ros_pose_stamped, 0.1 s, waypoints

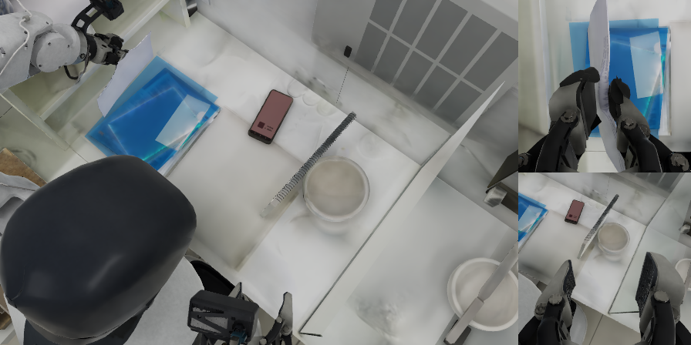R 162 -193 600, 85 31 -43, 41 -90 17, 61. L 403 432 290, 59 1 -81, 0 -100 -1, 8. Camera 133 -208 1200, 25 20 -95, 62 -78 0
right_pose: {position: {x: 0.1625, y: -0.1932, z: 0.6002}, orientation: {x: -0.816, y: -0.223, z: -0.532, w: 0.044}}
right_gripper: {position: 0.0615}
left_pose: {position: {x: 0.4035, y: 0.4319, z: 0.2900}, orientation: {x: -0.951, y: 0.000, z: -0.308, w: 0.003}}
left_gripper: {position: 0.0081}

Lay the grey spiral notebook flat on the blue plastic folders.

right_pose: {position: {x: 0.1908, y: -0.1862, z: 0.5756}, orientation: {x: -0.847, y: -0.209, z: -0.486, w: 0.052}}
right_gripper: {position: 0.0597}
left_pose: {position: {x: 0.4042, y: 0.4329, z: 0.2910}, orientation: {x: -0.952, y: -0.003, z: -0.307, w: 0.000}}
left_gripper: {position: 0.0000}
